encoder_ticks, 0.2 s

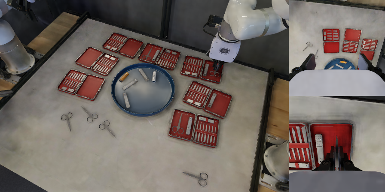R joints -7 12 -37 41 11 32 33, 295 -246 39, 0 1 -100, 8 -100 -1, 5. L joints 0 -37 -1 51 4 91 -2, 19 273 337, 8 9 -99, 99 7 8, 89. Camera -358 -215 703, 50 23 -83, 40 -91 -1
1972,2179,1623,2515,2178,2408,2426,5,2052,1627,2032,2628,2093,3080,2026,89

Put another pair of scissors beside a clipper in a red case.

1965,2187,1628,2522,2183,2407,2417,0,2052,1627,2032,2628,2093,3080,2026,89
